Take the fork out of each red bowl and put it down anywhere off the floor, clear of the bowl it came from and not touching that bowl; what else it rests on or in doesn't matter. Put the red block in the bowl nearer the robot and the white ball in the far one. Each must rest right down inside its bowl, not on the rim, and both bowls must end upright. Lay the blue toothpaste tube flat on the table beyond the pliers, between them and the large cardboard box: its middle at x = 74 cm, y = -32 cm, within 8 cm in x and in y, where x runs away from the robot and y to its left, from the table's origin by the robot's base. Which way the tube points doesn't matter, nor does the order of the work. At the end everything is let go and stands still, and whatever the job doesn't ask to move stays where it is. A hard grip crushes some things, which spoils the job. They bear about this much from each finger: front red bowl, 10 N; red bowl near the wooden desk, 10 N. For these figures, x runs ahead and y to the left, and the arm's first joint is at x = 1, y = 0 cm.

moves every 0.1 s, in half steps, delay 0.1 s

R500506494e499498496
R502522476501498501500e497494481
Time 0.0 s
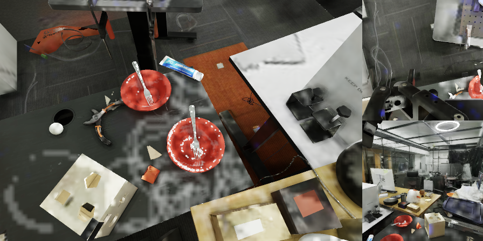C564 R398500390485595527599512513088e452435482

R508546449501496504500e495488462
R516578417501492507500e490482436
R527612391502488509500e487478409
R541646373502486509500e485478383
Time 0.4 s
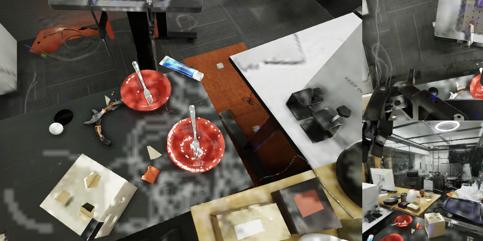C564 R400508381482595526598514517088e451434476

R557676367502486509500e486480361
R571704370503484506500e490488344
R589726381503482503500e493498330
R605744401503482500500e498510323
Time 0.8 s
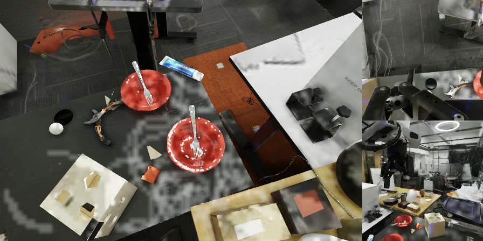C564 R409536362476594525595517527088e449432457

R579676436501490499500e500512370
R590682456500490497500e504522369
R602692472499490493500e510534369
R625720491499488490500e515546356
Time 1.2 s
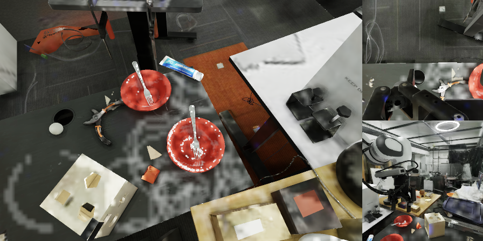C564 R423566354475594524592516535088e450435435

R639738519502488487500e522560347
R601672521502492490500e518548386
R599662537502496490500e520554392
R596648548500496489500e523558403
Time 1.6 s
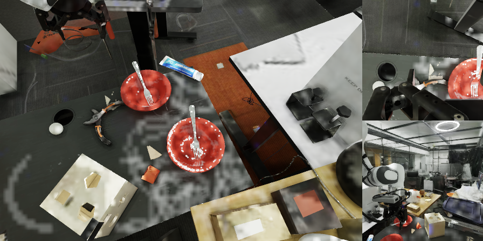C564 R441596358478595524590510541088e453442417

R605650564501498486500e525564406
R604644578502498485500e528568409
R593622578502500487500e526564422
R572594564502502490500e523554439
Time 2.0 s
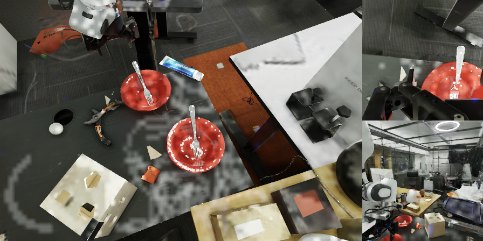C564 R457619370485596525590502544088e456451404

R548560543500502492500e516538461
R526530520e508520479
R513510505
R507500499
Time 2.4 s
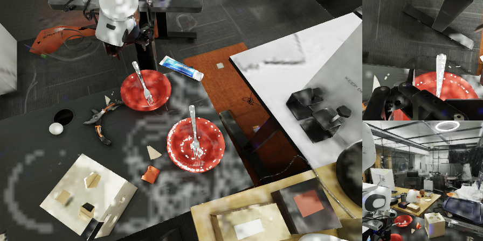C564 R461625374487596526590500545088e458456399

R506498497
R506498497
R504498499
R504498502
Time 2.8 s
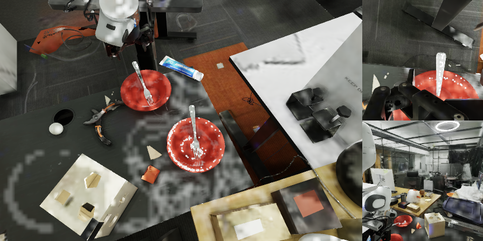C564 R461625374488596525590500544088e458456399

R504498502
R503498503
hold
hold
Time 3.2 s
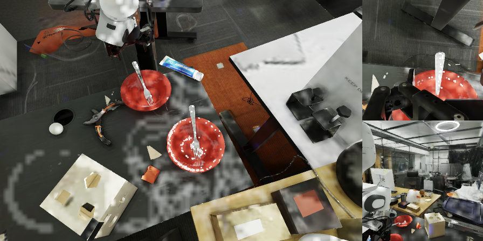C564 R462625374488596525590500543088e458456399

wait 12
R499520501501502501462
R501542504501502501462
R501562507501500501465
R500578508500500500475
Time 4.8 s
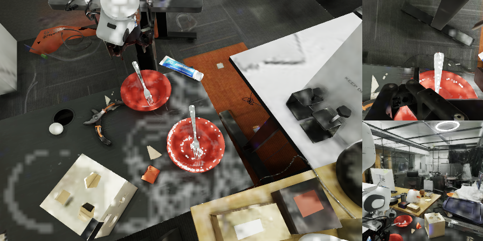C564 R462626375488596525590500543066e458457397

R497572503500500500484
R494570500501500501494
R493566495
R492562494
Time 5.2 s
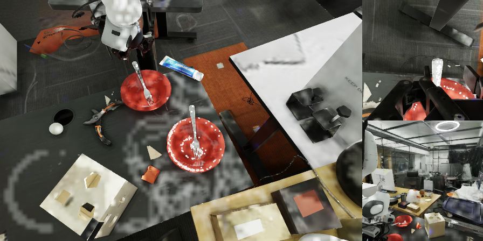C564 R462633377489596525591499542050e460462393

R493552493
R495548494
R495544494
R493542495
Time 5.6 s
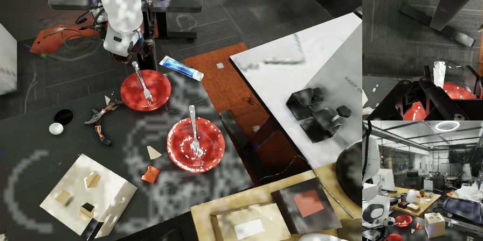C564 R462638378489596526591499541050e461467390

R493542495
R492542497
R493542495
R493536495
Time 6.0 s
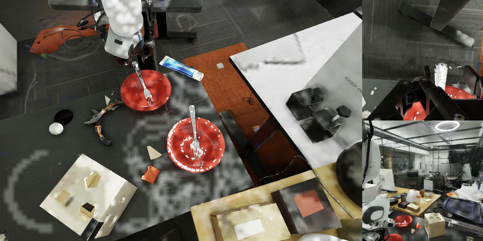C564 R462640378489596526591500541050e462468389

R495532494
R496526493
R496524493
R496522493
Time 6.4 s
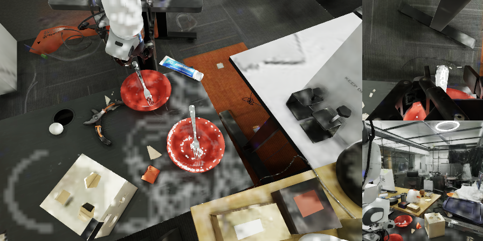C564 R462641378489596526591500541050e462470388

R496522493
R496520496
R497516497
R499510499500498500460
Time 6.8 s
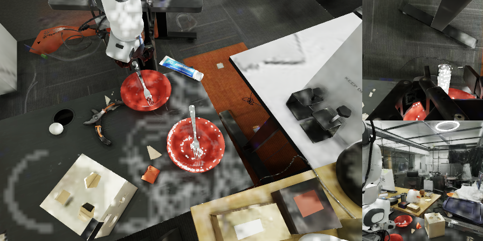C564 R461644378488596526591500542050e462472387

R499504499500498500460
R500498497500500500460
R500496500500500500463
R500494500500500500473
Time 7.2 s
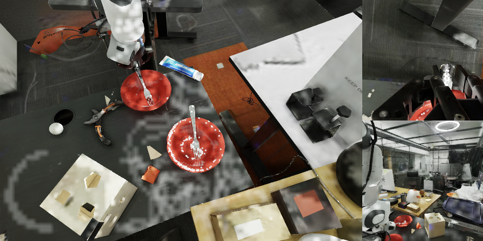C564 R461645377488596525590500543018e462473386

R501494501500500500482
R500494503500500500483
R501494501500500500483
R500494503
R500494503
R500494503
R500494503
R500494503
R500494503
R499496501
hold
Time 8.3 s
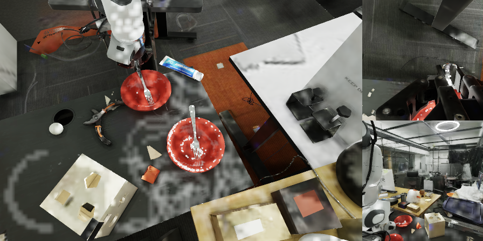C564 R461644378488596525590500543018e462473386

hold
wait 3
R500474500
R500448500
R502412490497510503490
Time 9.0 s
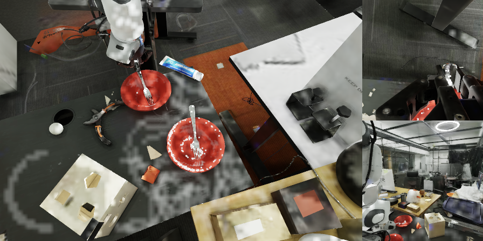C564 R461643377488596525590500543018e462470388

R502386482496520504490
R501398469493534507490
R504418463491544508490
R507454461490550507490
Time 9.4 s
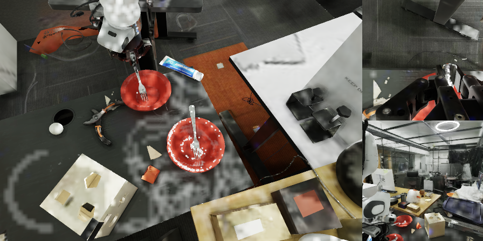C564 R461628371489597520596506527018e461460395

R509484459490552507490
R510506455493554507490
R508518447490554507490
R509526432490554507490
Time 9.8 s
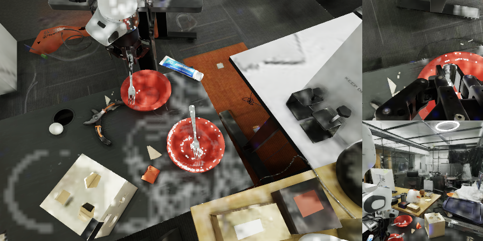C564 R462626365491598517600509501018e462458397

R508534425488554505490
R508540420488554505490
R509544415488554505490
R508546411488552505490
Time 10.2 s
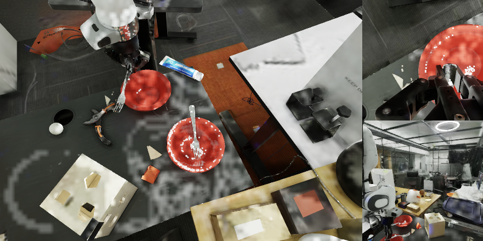C564 R463627356492599513597511477018e464460396

R510546410490550504490
R510546410489546502490
R508546411490544501490
R507544413491544502490
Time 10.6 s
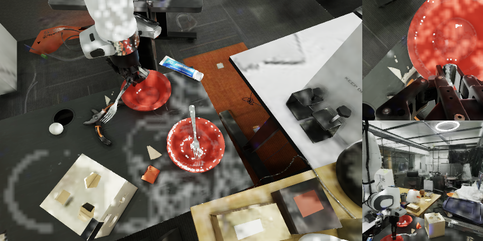C564 R464629344493599509588510454018e466465392

R507544413493542501490
R507544413493540501490
R508544414494540500490
R509544415497540500490
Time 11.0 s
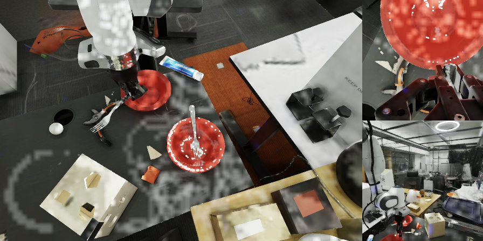C564 R465632332494600503577506436018e468470389

R508544417497538500490
R511544417499538499490
R511544417499538499490
R511550420499538499490
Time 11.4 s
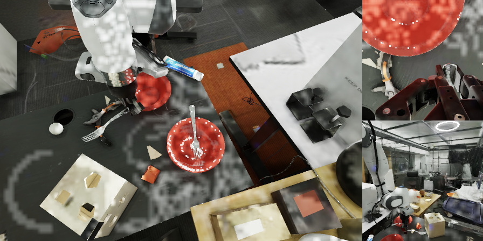C564 R466633320495600500563503423018e470475386

R509554421499536499490
R508566425500534497490
R509574430500532497490
R505586446500524497490
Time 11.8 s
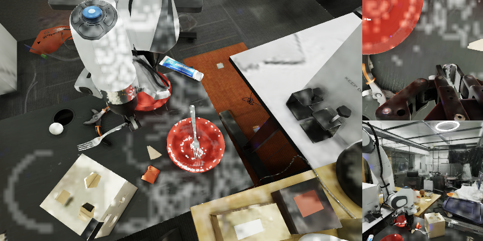C564 R467638308496600497548499412018e471484383

R505592461503518497490
R504586478504510499490
R502576487506508497490
R502564493506504497490
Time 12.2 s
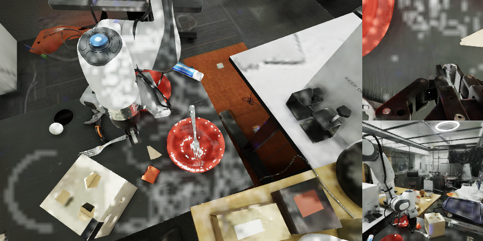C564 R467645305496600497544499410018e472491380

R502558496504504496490
R502546496504504496490
R501538499504504496490
R501532499504504496490
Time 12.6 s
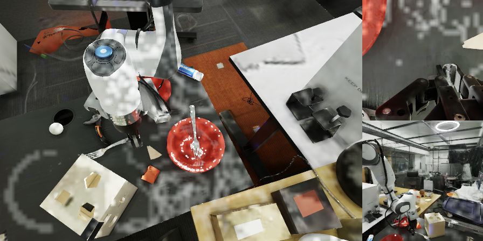C564 R467649305495600497544499410018e472495379

R501530499504504496490
R500528500504504496520
R501530501504504496520
R500526503504502496520
